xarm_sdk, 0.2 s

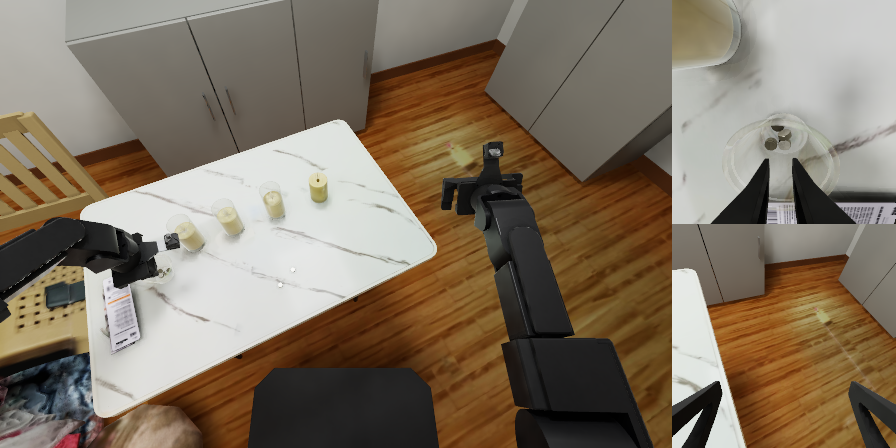R 613 -264 177, 85 -7 -53, 0 -99 12, 99. L 465 443 40, 11 -1 -99, -91 -41 -9, 17. Base. Camera 217 23 686, 50 0 -87, 0 -100 0
right.set_servo_cartesian([613.3, -264.5, 177.1, 167.1, -57.2, 10.7])
right.set_gripper_position(843)
left.set_servo_cartesian([465.4, 443.0, 40.3, -174.6, -2.8, -65.7])
left.set_gripper_position(142)
base.move(0.0, 0.0, 0.0)

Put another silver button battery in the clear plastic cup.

right.set_servo_cartesian([613.3, -264.4, 177.3, 167.1, -57.2, 10.7])
left.set_servo_cartesian([468.5, 430.2, 57.2, -175.1, -3.1, -65.7])
left.set_gripper_position(136)
